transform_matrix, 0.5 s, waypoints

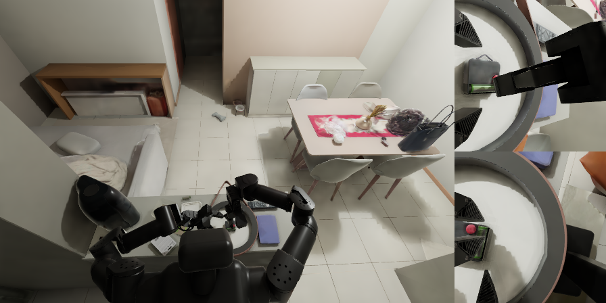R 318 -131 60, -21 -5 -98, -26 96 0, 19. L 324 -75 58, 6 -80 -59, -100 -9 2, 79. Camera -75 -50 1149, 65 -4 -76, -4 -100 2
right matrix: -0.941 -0.264 -0.211 0.318 -0.258 0.965 -0.053 -0.131 0.217 0.005 -0.976 0.060; gripper: 0.019
left matrix: 0.072 -0.996 0.057 0.324 -0.588 -0.088 -0.804 -0.075 0.806 0.024 -0.592 0.058; gripper: 0.079

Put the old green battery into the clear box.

right matrix: -0.948 0.128 -0.291 0.325 0.113 0.991 0.068 -0.185 0.297 0.032 -0.954 0.103
left matrix: 0.092 -0.994 0.061 0.402 -0.784 -0.110 -0.611 0.016 0.614 0.008 -0.789 0.080; gripper: 0.078
